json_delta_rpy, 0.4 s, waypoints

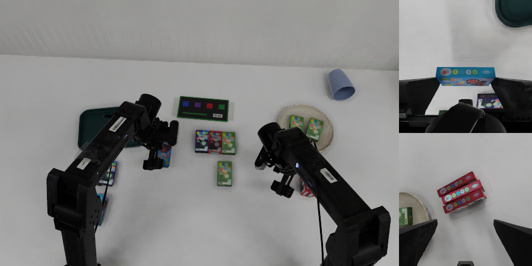R 330 -276 75, 7 -49 -87, -84 45 -32, 87. L 389 138 53, 0 -30 -95, 100 -2 1, 81. Camera 18 18 883, 48 1 -88, 4 -100 1

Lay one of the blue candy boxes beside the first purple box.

{"right": {"position": {"x": -9.1, "y": -25.4, "z": -3.5}, "rotation": {"roll": -10.3, "pitch": 11.7, "yaw": 10.4}, "grip": 1.00}, "left": {"position": {"x": 52.9, "y": -45.8, "z": -6.5}, "rotation": {"roll": -18.8, "pitch": 0.0, "yaw": 0.3}, "grip": 0.86}}
